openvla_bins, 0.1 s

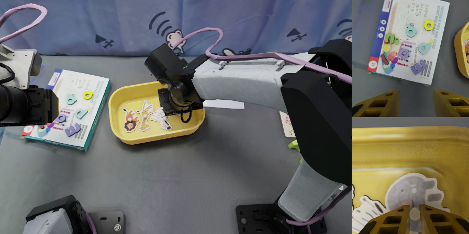R 3 -34 682, -10 12 99, 98 -17 12, 9. L -268 -17 487, -5 2 100, 100 -4 5, 32. Camera 625, 3 -44 -90

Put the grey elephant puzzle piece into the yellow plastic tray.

127 126 122 127 128 127 70 128 128 128 128 128 128 88
